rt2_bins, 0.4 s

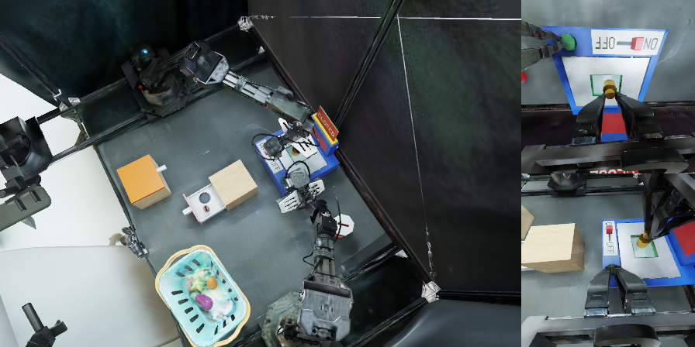R 203 -69 103, 1 82 -57, 100 -2 -1, 0. L 293 8 112, 1 0 -100, -6 100 0, 18. Camera -33 -301 1193, 15 26 -95, 86 -50 0

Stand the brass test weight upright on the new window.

0 128 128 128 128 128 128 255 128 128 130 127 127 128 196
